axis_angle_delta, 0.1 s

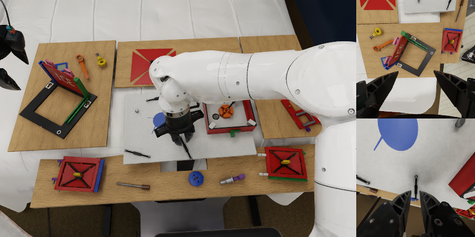R 333 6 75, -24 -10 -97, 38 -92 0, 18. L 478 447 249, 0 0 -100, -100 -2 0, 83. Camera 89 34 735, 44 -2 -90, -4 -100 0

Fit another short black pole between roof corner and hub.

right position: -0.3 -0.4 -1.1; rotation: -0.94 -0.04 -0.35 0.3; gripper: 1.8
left position: 0.0 0.0 0.0
